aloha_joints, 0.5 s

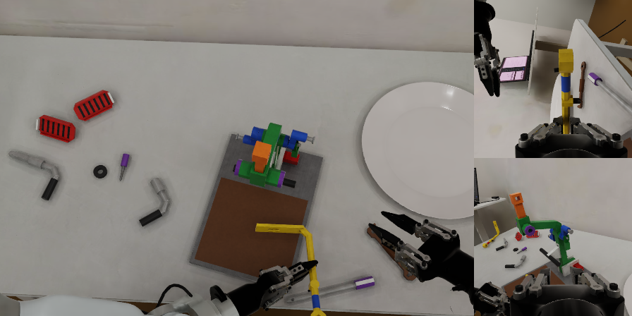R joints -24 -2 -51 113 73 17 -20, 419 -209 221, 58 72 -37, 73 -67 -16, 33. L joints 16 -55 82 -96 28 24 -30, 374 -115 89, 55 -81 -21, -24 9 -97, 12. Camera 113 -1 1092, 42 3 -91, 8 -100 0
[0.280, -0.964, 1.424, -1.669, 0.480, 0.412, -0.516, 0.13, -0.424, -0.042, -0.892, 1.971, 1.267, 0.298, -0.352, 0.37]

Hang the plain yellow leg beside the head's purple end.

[0.399, -0.964, 1.258, -1.677, 0.219, 0.351, -0.602, 0.00, -0.424, -0.042, -0.892, 1.971, 1.267, 0.298, -0.352, 0.39]
